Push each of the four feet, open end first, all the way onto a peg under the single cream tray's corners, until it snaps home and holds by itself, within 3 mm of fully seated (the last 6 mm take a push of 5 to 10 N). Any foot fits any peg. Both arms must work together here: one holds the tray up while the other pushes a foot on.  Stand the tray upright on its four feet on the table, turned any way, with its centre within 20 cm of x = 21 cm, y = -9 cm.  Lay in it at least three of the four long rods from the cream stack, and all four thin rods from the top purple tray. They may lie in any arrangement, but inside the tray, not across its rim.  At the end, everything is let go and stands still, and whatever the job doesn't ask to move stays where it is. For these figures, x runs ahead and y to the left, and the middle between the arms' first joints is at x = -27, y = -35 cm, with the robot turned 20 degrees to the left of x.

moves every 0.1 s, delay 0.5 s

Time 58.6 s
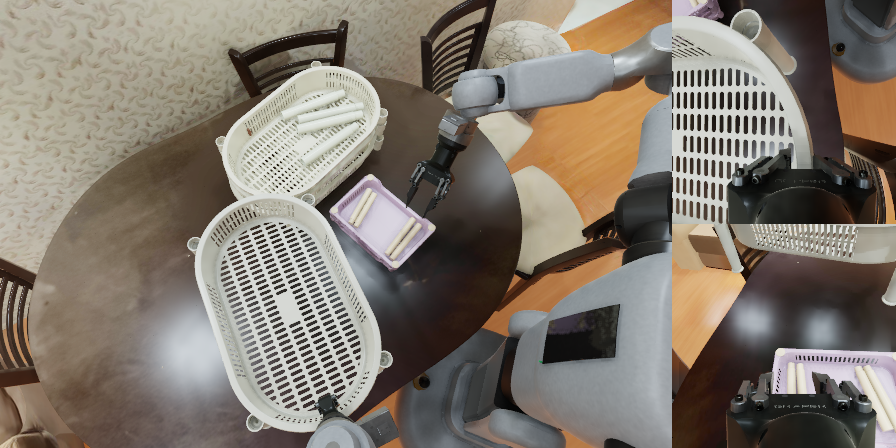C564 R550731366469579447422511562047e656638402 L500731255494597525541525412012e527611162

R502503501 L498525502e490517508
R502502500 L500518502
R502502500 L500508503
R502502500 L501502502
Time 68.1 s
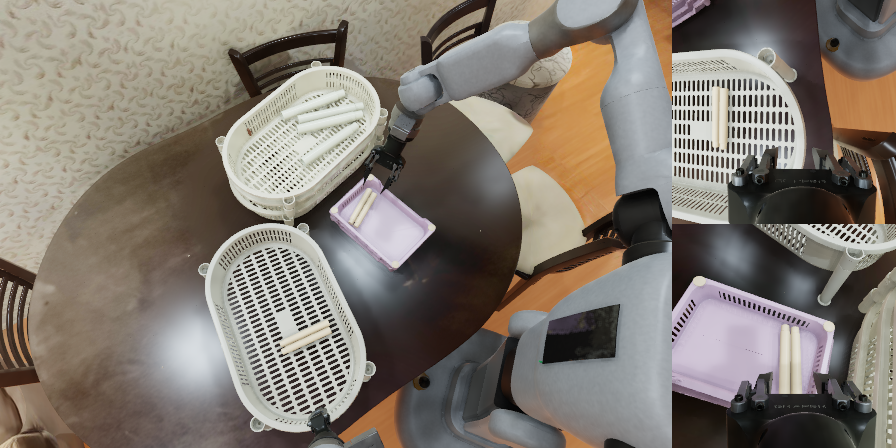C564 R526747390469589466412488546049e611617402 L498731249496597526541525412043e532621153

R498504498500500500460
R497499500500500501461
R498499499500500501467
R499499499500500500467
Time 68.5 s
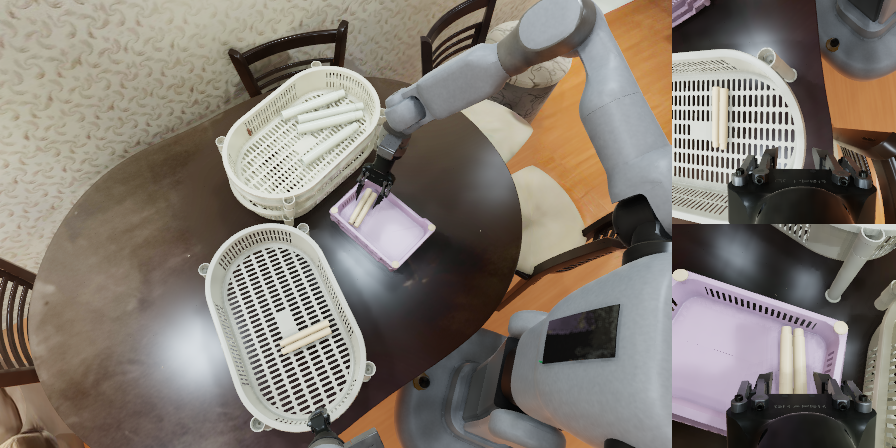C564 R521760385471589465412490547049e601623401 L498731249496597526541525412043e532621153

R499499499500500500467
hold
hold
hold
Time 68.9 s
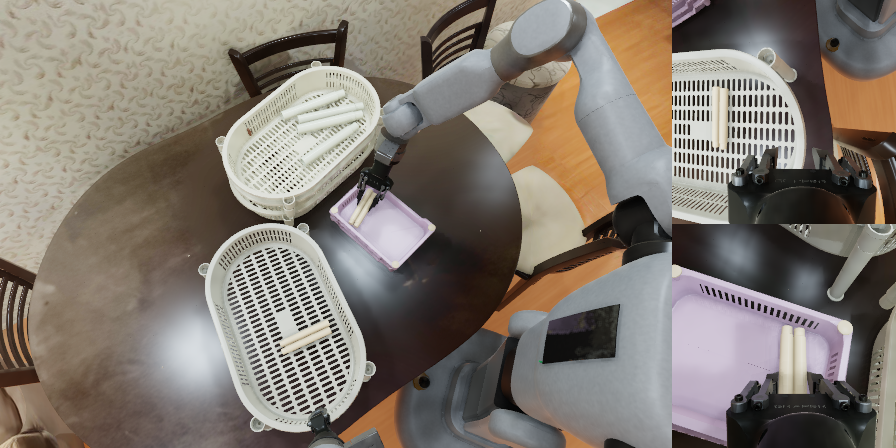C564 R521761385471589466412489547033e599624401 L498731249496597526541525412043e532621153

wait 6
R501489499
R501478499
R497462492499501500490
R494451484500502500490
R482451465500504501490
R474458449499507501490
R470469438499509501490
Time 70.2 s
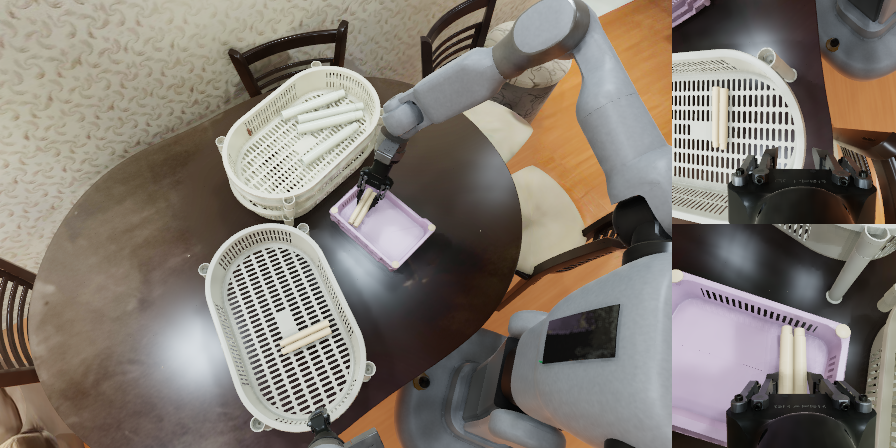C564 R520757385471589466412489547033e601621401 L498731249496597526541525412043e532621153

R467475436500510501490
R468484434500512500490
R467490433499514500490e466503487
R469495432499515499490e459506482
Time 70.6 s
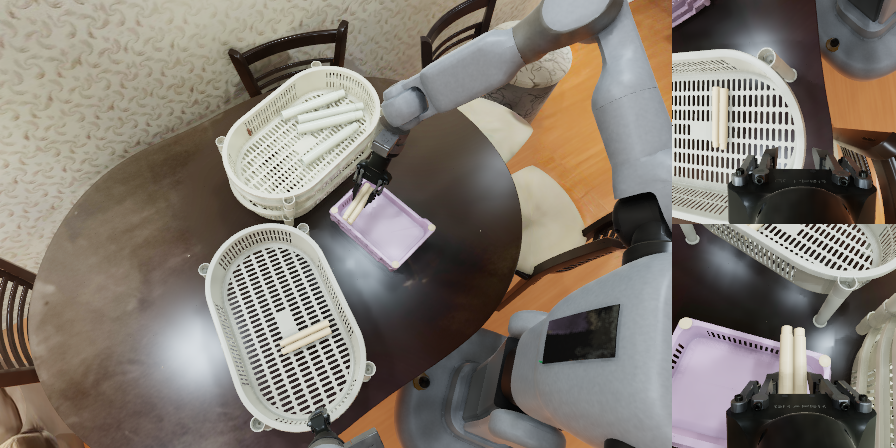C564 R514739373468589468417490554033e603612399 L498731249496597526541525412043e532621153

R468496433499515499490
R467505434500513500490
R468516436500513500490e441510458
R473537446500511500490e443520456
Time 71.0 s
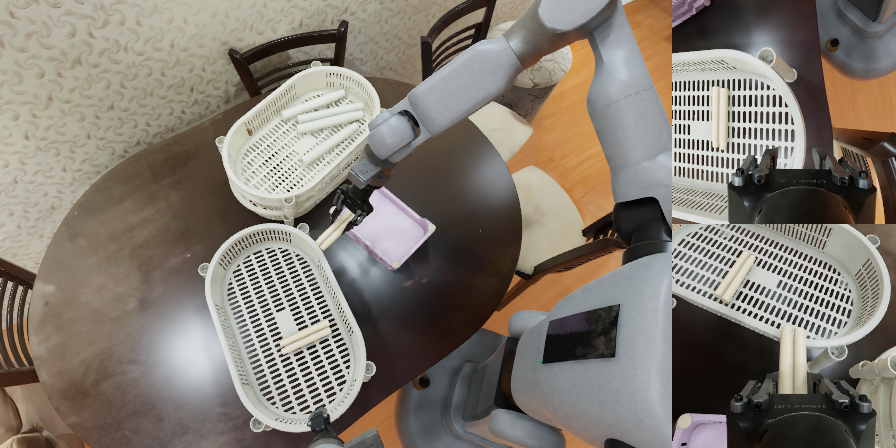C564 R499731349461589476431489571033e593609393 L498731249496597526541525412043e532621153

R475550456501508501490
R485556470500506499490
R489551476499504499490
R493539490
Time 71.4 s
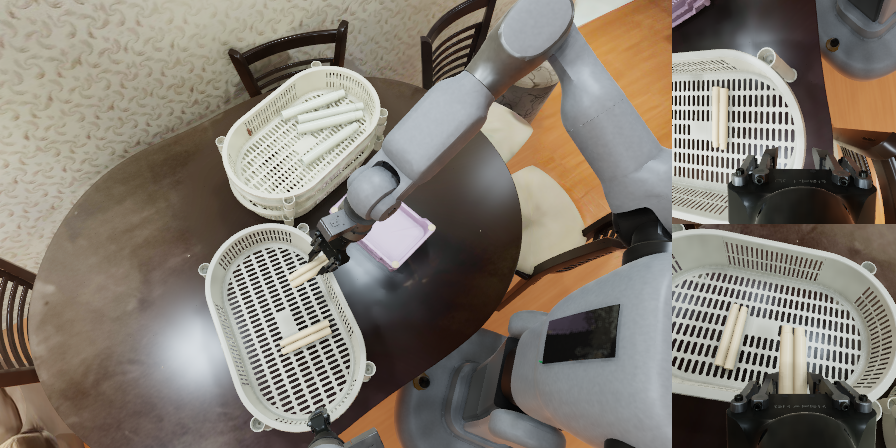C564 R485733323457589485450490586033e574614382 L498731249496597526541525412043e532621153

R497529496e495531499
R498515502500500501514e501521506
R500506501499501500513
R499500500500501500511
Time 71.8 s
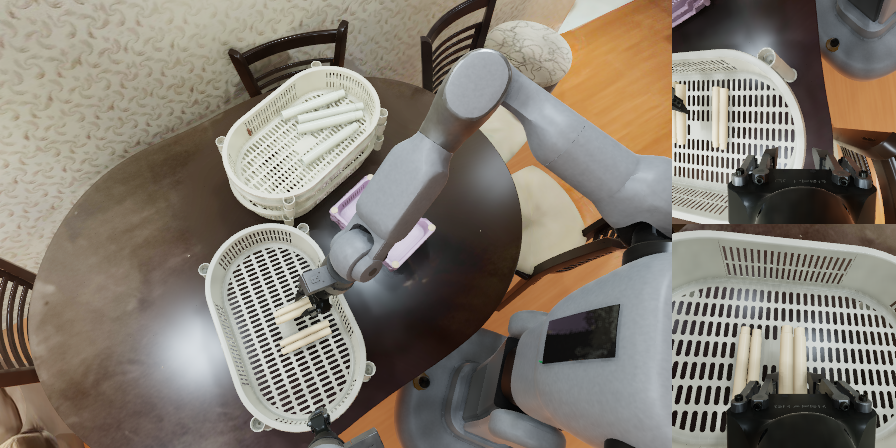C564 R478753309456589490458489590033e558625370 L498731249496597526541525412043e532621153

hold
hold
hold
hold
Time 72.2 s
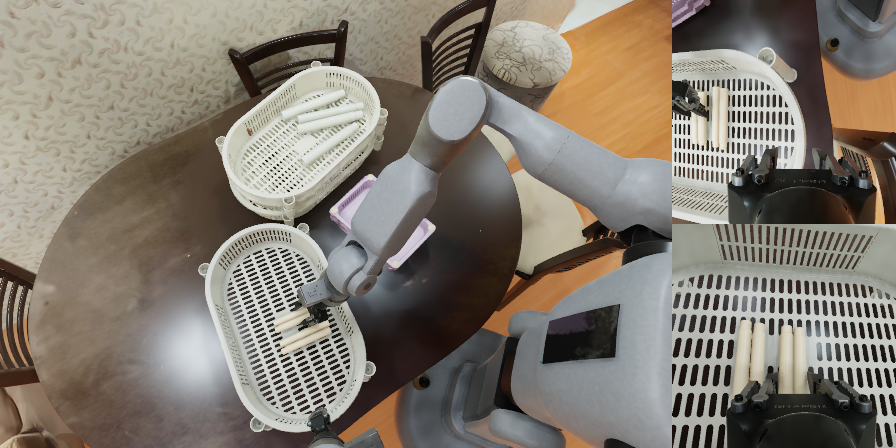C564 R477760308456589490458489590042e555634368 L498731249496597526541525412043e532621153

R502490501
R504480502
R506464516
R509454528
R510451544501502501500
R511454551
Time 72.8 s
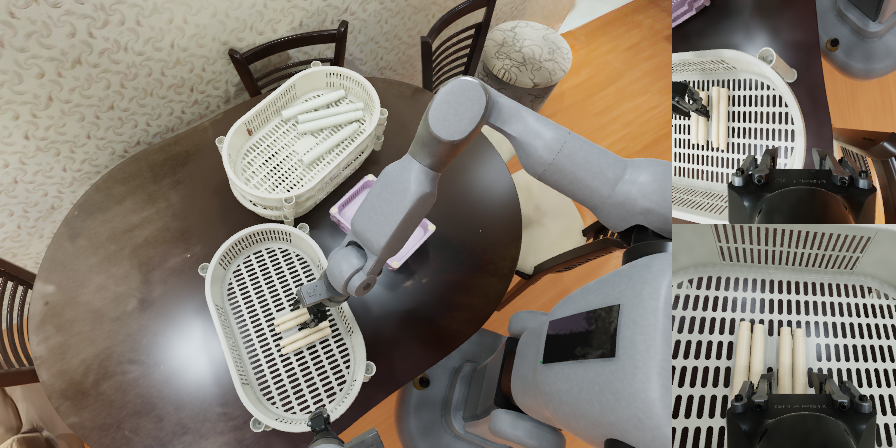C564 R478759308456589490459489590045e557632370 L498731249496597526541525412043e532621153

R513465560501502500500
R512472565e539465519
R513481568501503501508e537468514
R512485573502503501508
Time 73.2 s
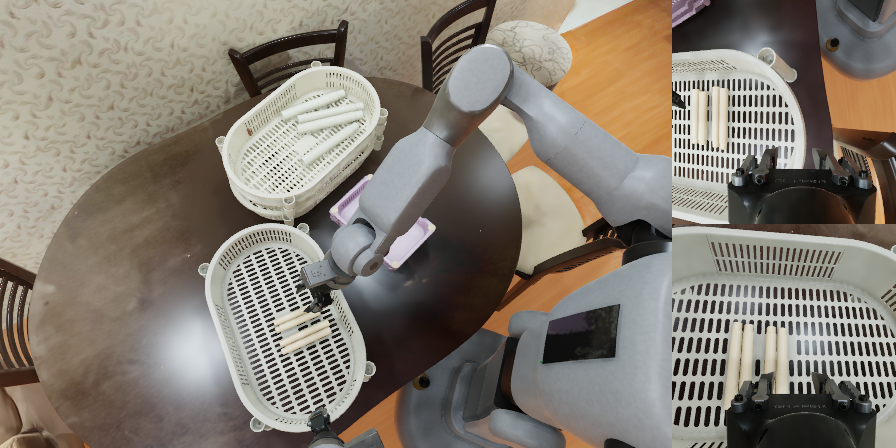C564 R481742318456589491459489591045e565622377 L498731249496597526541525412043e532621153

R514489572501503500510
R513489573501503500506
R512488572502503501508e528484506
R512488573502504501506e524483502
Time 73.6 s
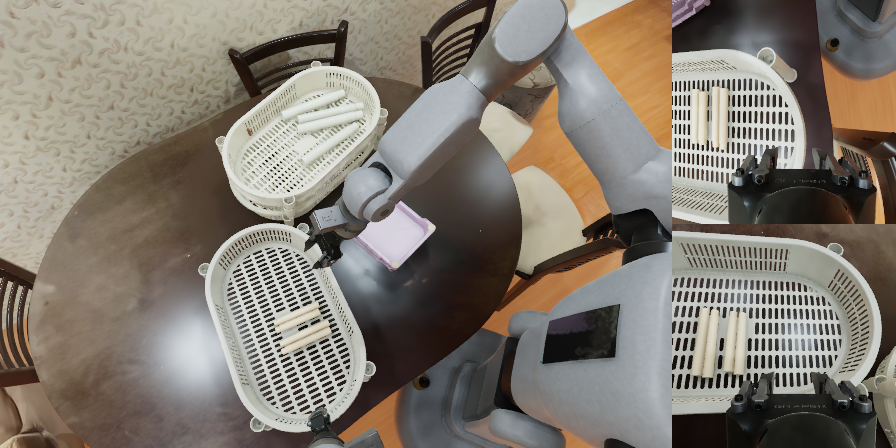C564 R486730343455589493461488591047e581610387 L498731249496597526541525412043e532621153

R512487574502503500508
R512488575502503500506
R512489574502504501506
R512490574501504501500
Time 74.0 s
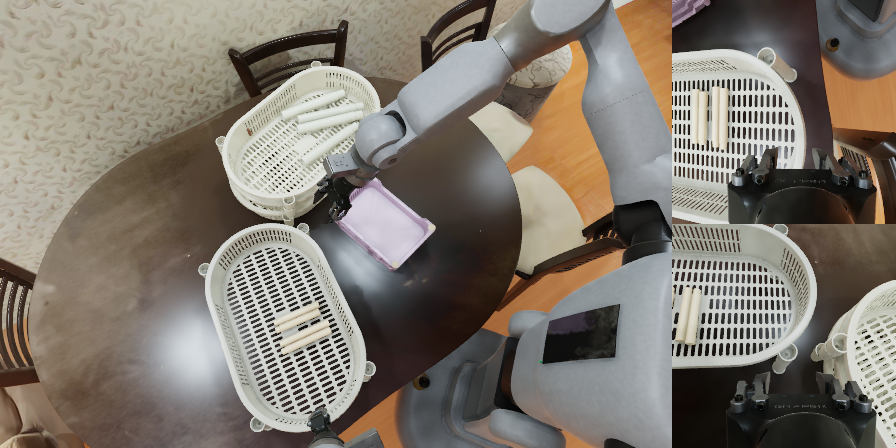C564 R492727371455589495464487592058e595605393 L498731249496597526541525412043e532621153

R513495574501503501505e508504505
R512499576502503501500e503508505
R515507575502503500505
R515512574502503500500
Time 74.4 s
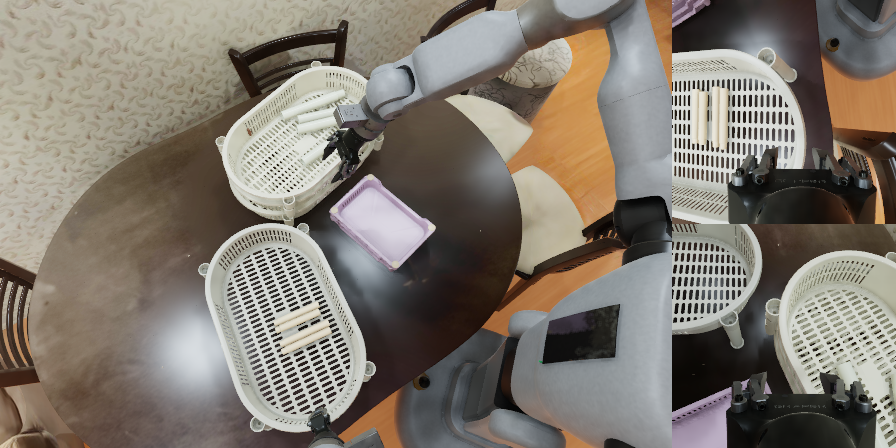C564 R497722399455589498467485593066e603603395 L498731249496597526541525412043e532621153

R515517570502503500500
R514519565
R512516549
R508511535
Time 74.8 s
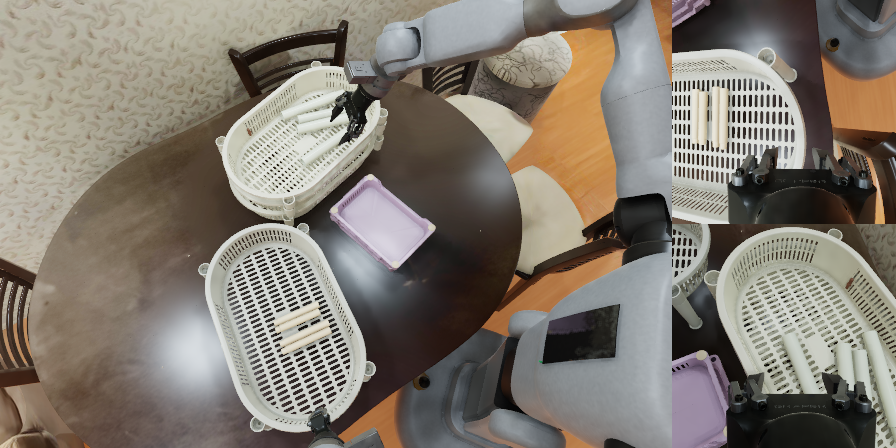C564 R502722428454589500469484594071e605607397 L498731249496597526541525412043e532621153

R503504517
R501501506
hold
hold
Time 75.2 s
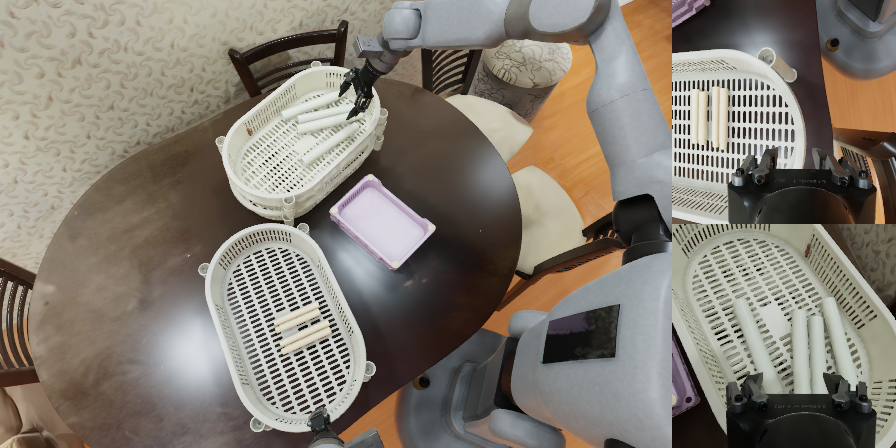C564 R507729452455589502472483594073e601616399 L498731249496597526541525412043e532621153

hold
hold
hold
R496507500
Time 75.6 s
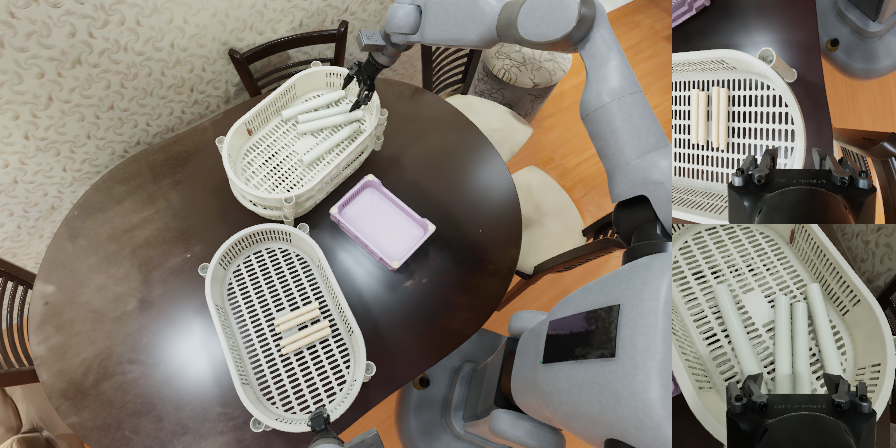C564 R508730456454589503472482594073e598621400 L498731249496597526541525412043e532621153

R491514501
R486526501501501500500
R482532503
R484533502501500500500
R486530504
R489524504
R491520503
R495510503501500500460
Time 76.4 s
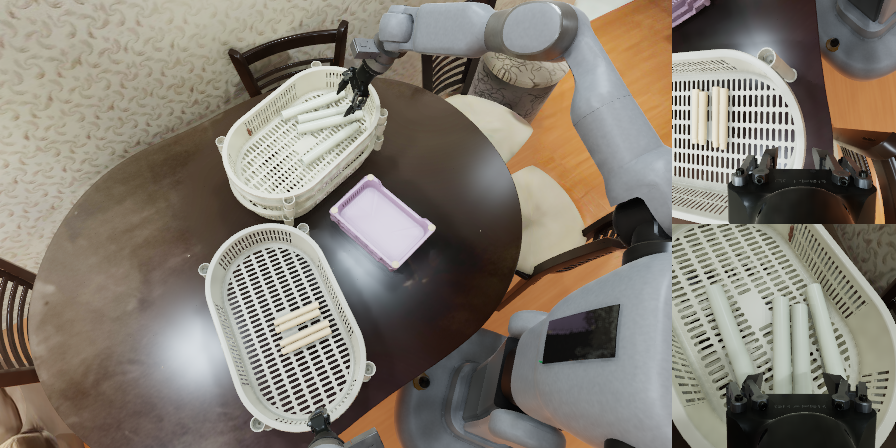C564 R502739456454589504473482594073e593627399 L498731249496597526541525412043e532621153

R499503502501500500460
R500499502500500500460
R500499501500500500460
R500499501501500500460
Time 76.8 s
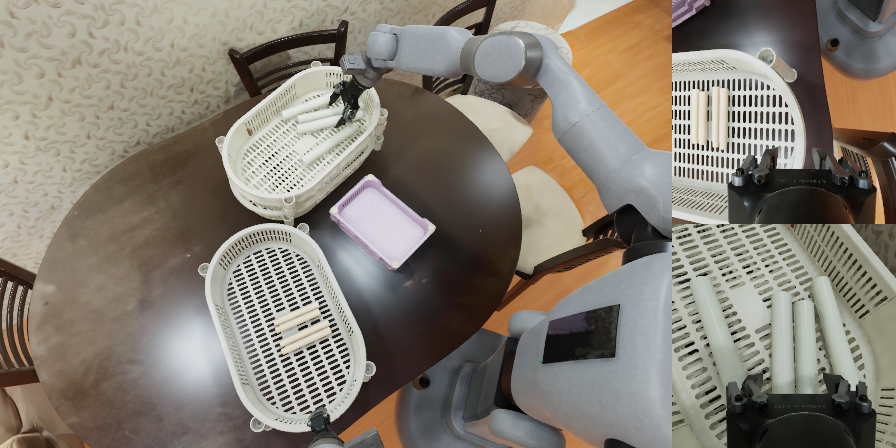C564 R497749457454589504473481594073e587638397 L498731249496597526541525412043e532621153

R500499500500500500460
hold
R500499503
hold
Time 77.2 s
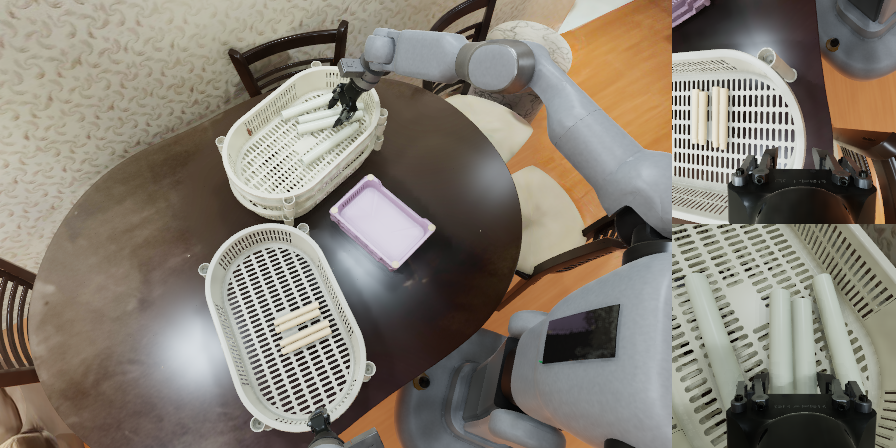C564 R497750457454589504472481594056e585640396 L498731249496597526541525412043e532621153

hold
hold
hold
R500489499
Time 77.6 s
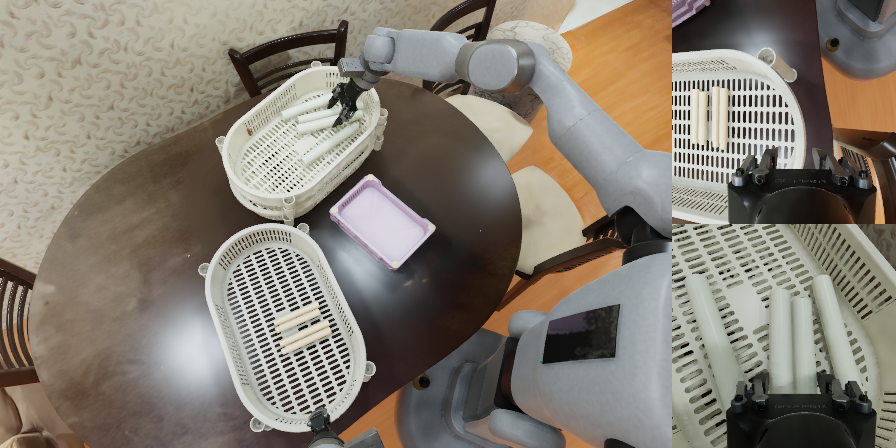C564 R497750457454589504472481594056e585640396 L498731249496597526541525412043e532621153

R501478498
R499460492
R498450484
R490448463500498500490
R486454449
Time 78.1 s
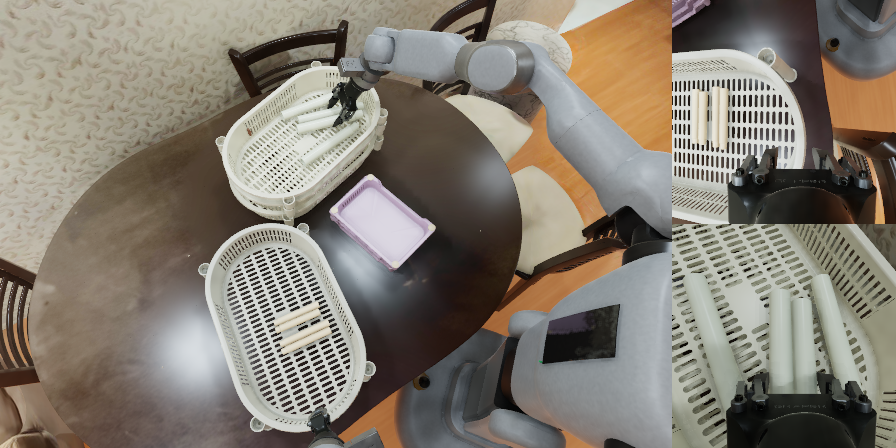C564 R497749456454589504472482594056e586637396 L498731249496597526541525412043e532621153

R482468435499497500490
R481479431500496500490
R481491426499496500490
R479497426499496500490e496487492
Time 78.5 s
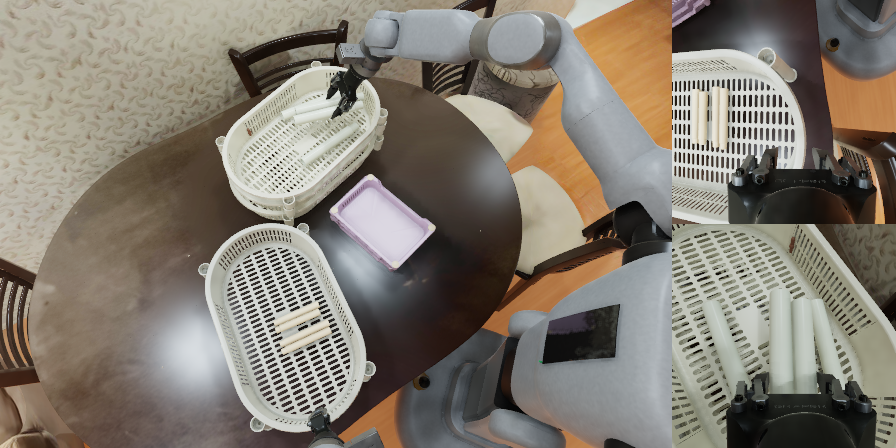C564 R495731450454589505473480594056e590623396 L498731249496597526541525412043e532621153

R480501426499497499490
R479501426499497500490
R479500427500496500490
R481501428500496500490
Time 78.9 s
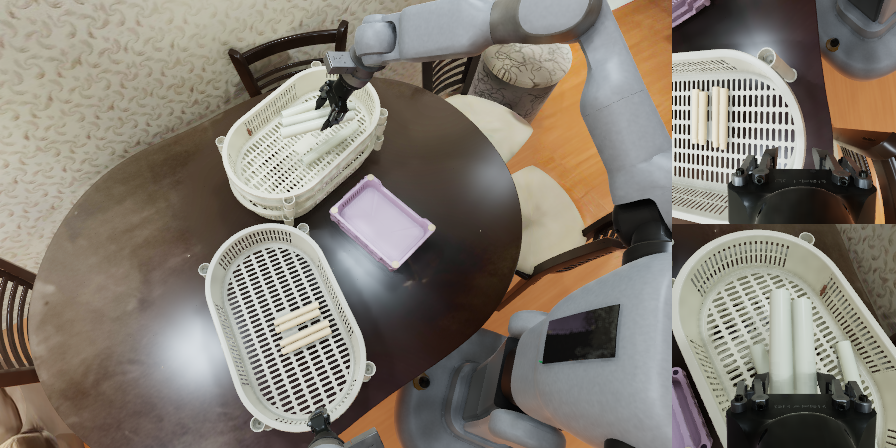C564 R487721425453588504470480593056e593609393 L498731249496597526541525412043e532621153

R480501427500496500490e472489475
R481503428500497499490e468489470
R481502430501496499490
R480502431501496500490
